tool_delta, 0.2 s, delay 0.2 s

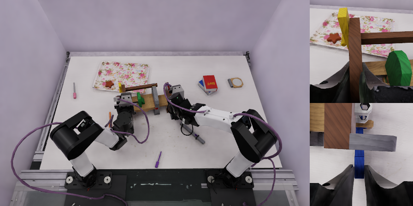R 105 898 504, -14 73 67, 97 -2 23, 14. L -137 827 536, -14 -1 99, 99 0 14, 15. Camera 952, 0 85 53, 100 0 0

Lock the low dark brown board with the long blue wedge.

R524500515503504500486 L498508498495500500485
